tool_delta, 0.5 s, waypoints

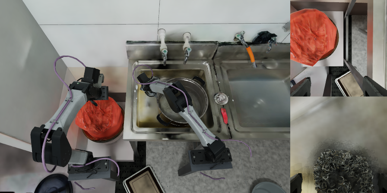R 27 1119 638, 8 90 44, 89 14 -44, 79. L -239 822 442, 5 92 40, 100 -6 0, 53. Camera 1137, -1 89 46, 100 1 0

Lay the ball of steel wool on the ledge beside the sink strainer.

R500502500499499499421 L500500500500500500501
